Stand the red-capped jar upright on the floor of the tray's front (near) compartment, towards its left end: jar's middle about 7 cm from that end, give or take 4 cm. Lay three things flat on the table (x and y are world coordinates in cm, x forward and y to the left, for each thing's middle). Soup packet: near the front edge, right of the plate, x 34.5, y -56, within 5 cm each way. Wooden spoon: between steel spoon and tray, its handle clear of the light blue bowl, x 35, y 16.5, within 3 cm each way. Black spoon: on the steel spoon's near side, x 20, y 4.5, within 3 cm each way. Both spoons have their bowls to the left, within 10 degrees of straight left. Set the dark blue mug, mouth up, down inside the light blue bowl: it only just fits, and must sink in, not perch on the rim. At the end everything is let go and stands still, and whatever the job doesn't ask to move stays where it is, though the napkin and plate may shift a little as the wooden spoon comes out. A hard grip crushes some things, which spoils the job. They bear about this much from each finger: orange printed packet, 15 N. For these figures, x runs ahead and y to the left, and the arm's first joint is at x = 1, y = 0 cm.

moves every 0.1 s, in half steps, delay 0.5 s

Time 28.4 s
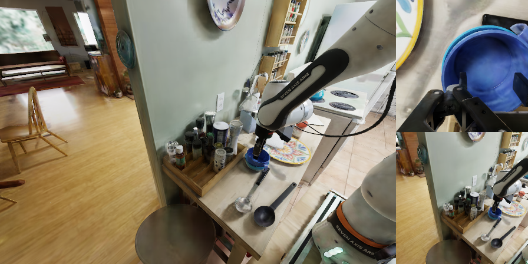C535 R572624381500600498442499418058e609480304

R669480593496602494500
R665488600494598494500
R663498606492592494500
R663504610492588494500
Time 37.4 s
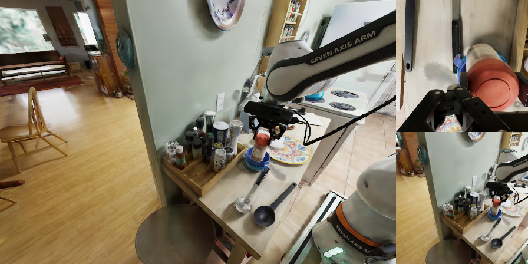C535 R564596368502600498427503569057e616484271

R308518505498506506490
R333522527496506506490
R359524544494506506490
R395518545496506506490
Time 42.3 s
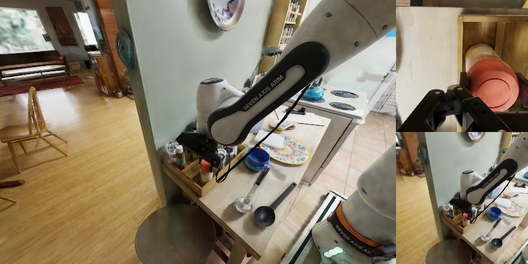C535 R510618355500600500428500570057e594483307

R504504496500500500513
R504504496500500500513
R504502498500500500507
hold
R502496502
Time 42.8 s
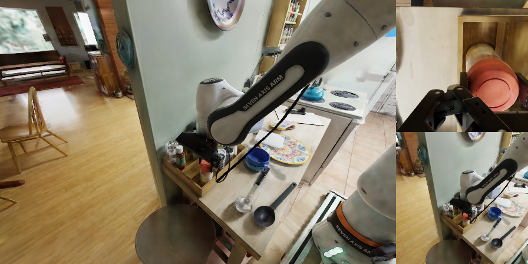C535 R510618355500600500428500570057e594483307

R502494502
R502494502
R502494502
R502494502
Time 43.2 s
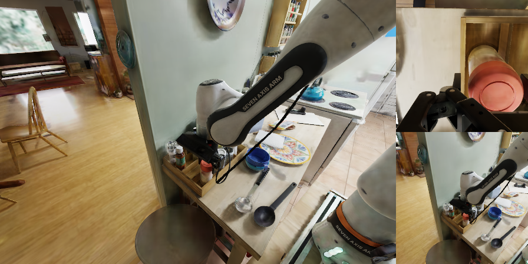C535 R510619354501600499428502570070e594483308

R502496502
R502478502
R502460502
R504424500
R508394496
R548392485498492500500
R587400474498486500500
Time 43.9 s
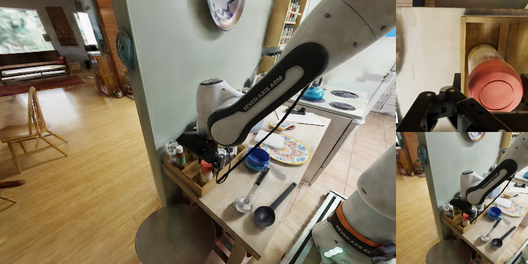C535 R510619354501600499428501569070e594483307

R635430476498488502500
R672456485500492502500
R684478515500504504500
R683490541498514504500
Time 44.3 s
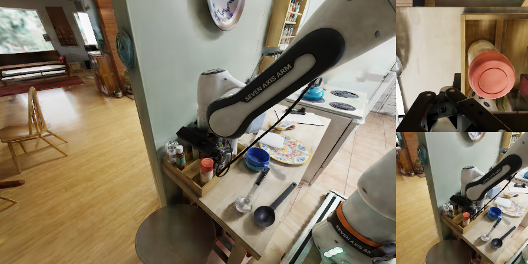C535 R511610354501600500429501571070e597482299

R670496569496522506500
R658502588494528506500
R651504602494532506500
R647506608494534504500
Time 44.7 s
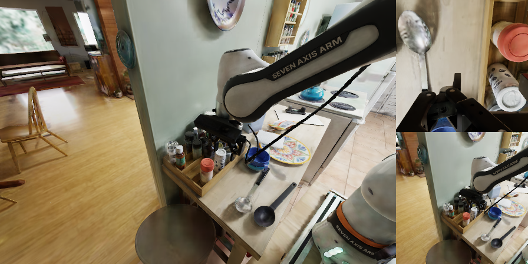C535 R528599353501600499427501569070e608482280

R647506612494534504500
R645508616494534502500
R641512622494532504500
R638514632494530504500
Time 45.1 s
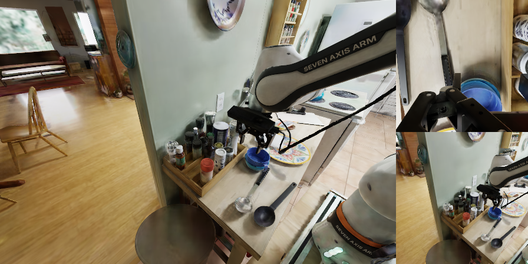C535 R554598363498600499437499578070e615484270

R632520642494526506500
R630526651492522506500
R624536661492516508500
R621544667490512508500
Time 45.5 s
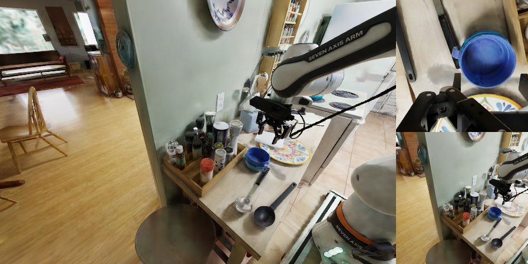C535 R577598377494600498455499589070e612484273

R613554675490508510500
R607562681490504512500
R599568685490500514500
R595572685490498516500
